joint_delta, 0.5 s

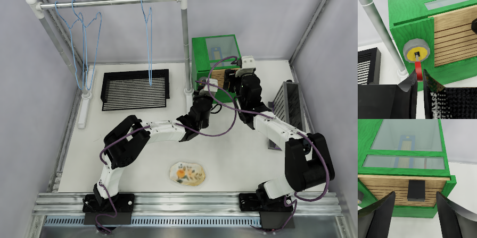R joints 17 84 50 28 11 1, 458 -202 235, 99 11 -13, 11 -99 0, 60. L joints -55 119 77 39 -49 5, 421 -80 192, 99 -13 -4, -13 -98 -11, 9. Camera -174 -13 980, 50 4 -87, 0 -100 -4

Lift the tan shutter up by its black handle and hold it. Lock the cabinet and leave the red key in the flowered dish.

R500500500498500500459 L501502501508503493491
